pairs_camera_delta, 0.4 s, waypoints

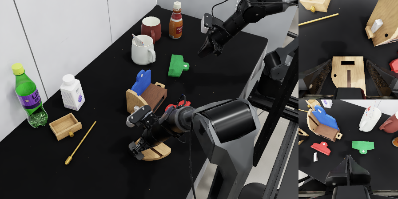R 185 -164 1054, -59 52 62, 11 -71 70, 0. L -17 134 943, -37 35 86, 68 -52 51, 99. Camera 787, 0 -70 -72

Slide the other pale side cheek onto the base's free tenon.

R: position x=+0 y=+0 z=+0 rotation rx=+0.0 ry=-0.1 rz=+0.1 | L: position x=-1 y=+2 z=+1 rotation rx=-0.1 ry=-0.2 rz=-0.5 grip=-54
